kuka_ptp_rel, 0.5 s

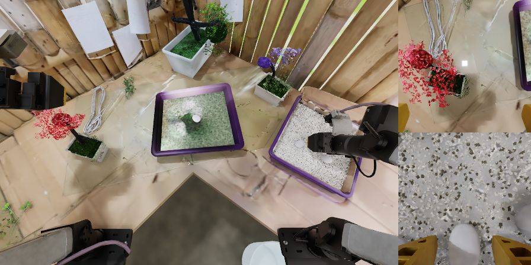R joints -24 80 36 -18 -10 -19, 294 -404 46, 51 -2 -86, -3 -100 1, 46. L joints 12 76 98 -84 7 12, 272 348 307, 46 -2 -89, -3 -100 1, 94. Camera 48 15 560, 49 0 -87, 0 -100 0

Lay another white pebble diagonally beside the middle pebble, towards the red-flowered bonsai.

R: PTP_REL {A1 -0.17, A2 0.05, A3 0.08, A4 -0.09, A5 -0.23, A6 -0.13}
R: GRIP(2.4)
